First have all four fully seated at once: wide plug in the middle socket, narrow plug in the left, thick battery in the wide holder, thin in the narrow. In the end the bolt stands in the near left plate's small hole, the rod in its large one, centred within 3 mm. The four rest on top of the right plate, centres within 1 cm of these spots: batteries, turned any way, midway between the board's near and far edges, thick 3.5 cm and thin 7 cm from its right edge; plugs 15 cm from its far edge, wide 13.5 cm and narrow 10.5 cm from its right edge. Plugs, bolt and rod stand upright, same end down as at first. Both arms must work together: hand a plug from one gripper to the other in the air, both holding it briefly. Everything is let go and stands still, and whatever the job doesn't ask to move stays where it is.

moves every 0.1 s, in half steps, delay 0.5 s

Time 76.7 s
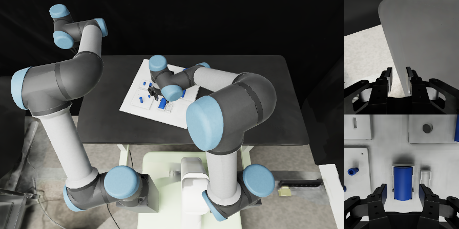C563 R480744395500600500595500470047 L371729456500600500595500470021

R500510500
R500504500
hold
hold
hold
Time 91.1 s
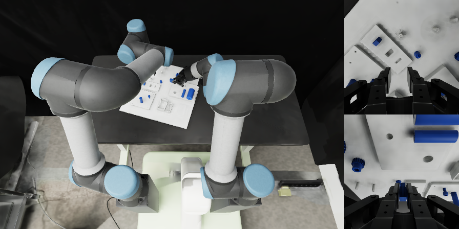C563 R498742425435574520470500405011 L464733430510599490591494541025

L488560501502514502500
L494532500
L496516500
L496504500
L496504500
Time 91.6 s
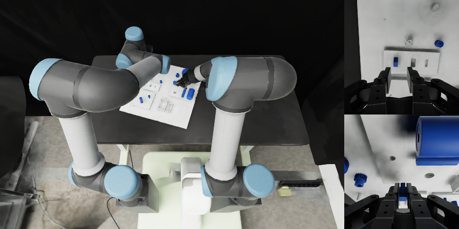C563 R501747425436574520470499405011 L454743431500600500595500469025

L496504500
hold
hold
hold
hold
R502504500 L500502500
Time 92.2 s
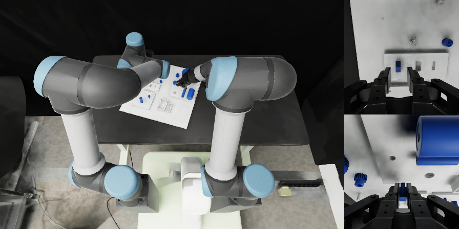C563 R501746425435574520470499405011 L453746431500600500595500469025

R502508500 L500504500
R502510500 L500510500
R500512500 L500516500
R500508500 L500520498
R500508498 L500520498
L500520498
L500520498
L500516498
L500510498
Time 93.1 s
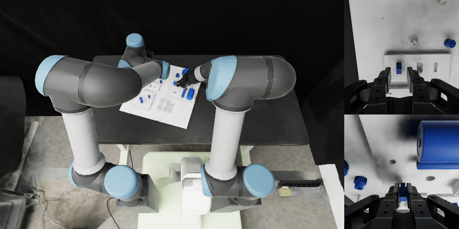C563 R501748425435574520470499405011 L453748431500600500595500469025

L500506498
hold
hold
hold
hold
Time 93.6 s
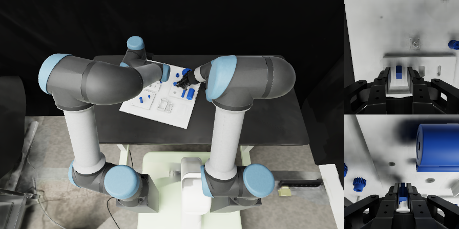C563 R501749425435574520470499405011 L453752431500600500595500469025

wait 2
R500500500500500498514 L500500500500500500475
R500500500500500498513 L500498500500500500475
R508488498500500500513 L500498500500500500477
R516474497500500500505 L500498500500500500491
R520440495 L500482500500500500491
R518416495 L500466500500500500491
R530390490 L514434497500490500491
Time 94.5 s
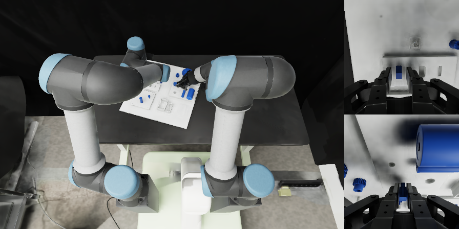C563 R501749424436574520470499405015 L453752431500600500595500469016

R543386488 L526412499500478500491
R585414476 L566420495502442500491
R616450466 L598444493502414500491
R618488466 L630474487502390500491
R595504473 L635486485500384500491
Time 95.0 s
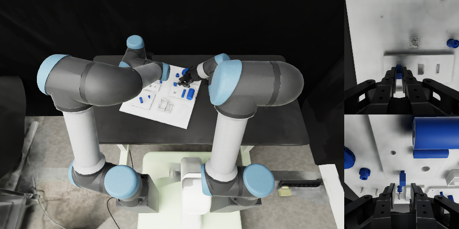C563 R505736423436574519470499405024 L453748430500600499596500471009

R551512485 L641492485502378500491
R524510493 L641494485502378500491
L631498485502388500491
L619502486500398500491
L580522492500434498491
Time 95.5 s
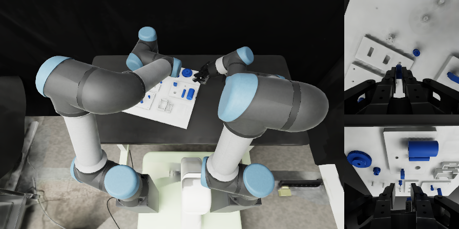C563 R527726417436574519470499405024 L475737427500600499593501536009

L550542497500462498491
L520548501500488498491
L512538499500494500491
L504520500
L502508500
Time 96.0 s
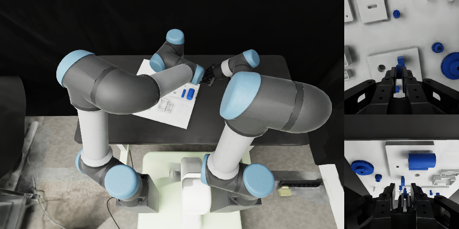C563 R530727416436574520470499405024 L502738424500600499535501594009

hold
hold
hold
L502504498
L502508498
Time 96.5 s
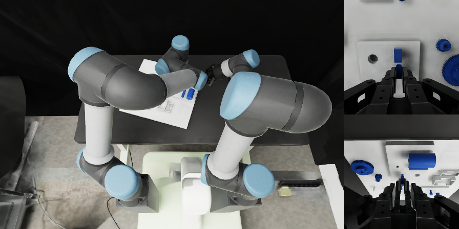C563 R530727416436574520470499405024 L504746424500600500530500595009

L502512498
L502512500
L502510498
L502508498
L500504498
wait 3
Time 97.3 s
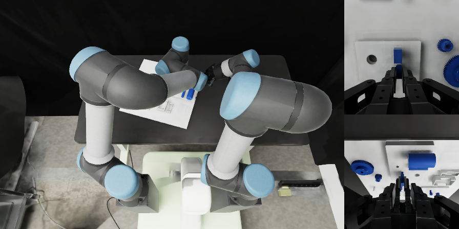C563 R530727416436574520470499405024 L504748424500600500530500595009

L500502500500500500514
L500502500500500500512
L500486500500500500512
L500472500
L500430502
L502398502
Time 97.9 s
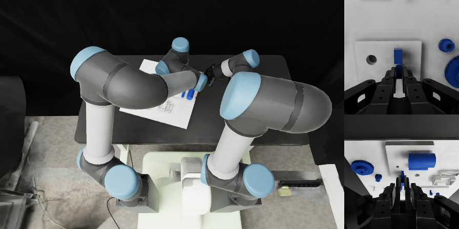C563 R530727416436574520470499405024 L504748424500600500530500595009

L486376509
L469380514
L425414528
L394444538
L366478547
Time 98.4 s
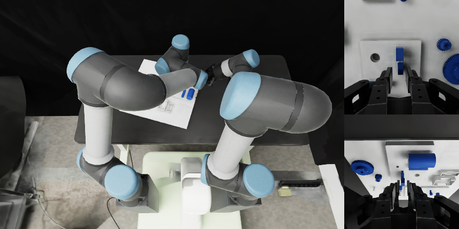C563 R530727416436574520470499405024 L504739423500600499530501595021

L362486549
L388500540
L415508530
L459510516
L480508509
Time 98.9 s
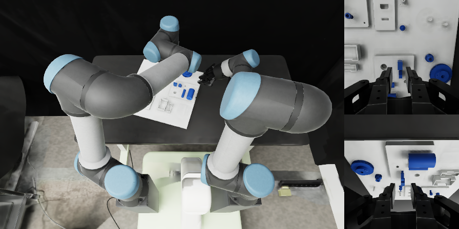C563 R530727416436574520470499405024 L489723428500600499530501595021

L498502504
hold
hold
hold
hold
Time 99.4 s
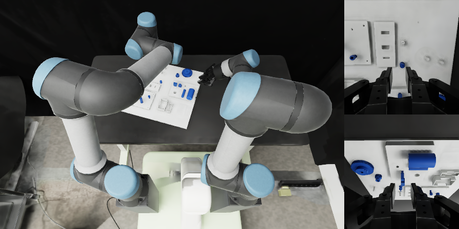C563 R530727416436574520470499405024 L469725434500600499530501595021

hold
hold
hold
hold
hold
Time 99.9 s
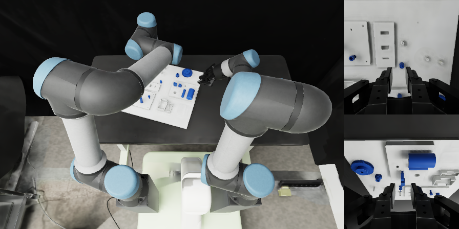C563 R530727416436574520470499405024 L469725435500600499530500595021

hold
hold
hold
hold
hold
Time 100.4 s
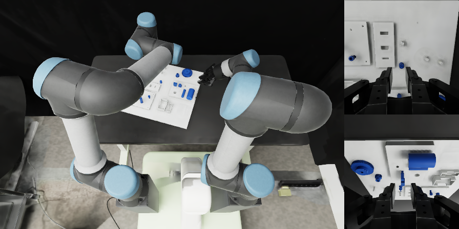C563 R530727416436574520470499405024 L469725435500600500530500595021

done
